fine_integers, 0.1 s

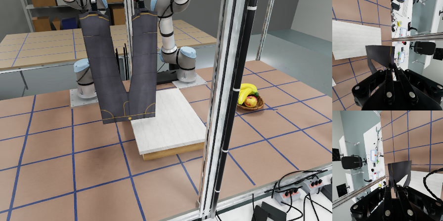R 493 -273 651, 55 -3 -83, -83 5 -55, 12. L 505 -87 651, 56 -3 -83, 83 -5 56, 10. Camera 1498 -334 815, -78 28 -55, 34 94 0
49326,-27290,65081,-18388,19428,-5839,1164,50502,-8749,65069,19305,18278,5541,1020

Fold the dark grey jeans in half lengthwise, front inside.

49470,-25410,65080,-18346,19468,-5859,27,50554,-7508,65187,19267,18295,5556,0
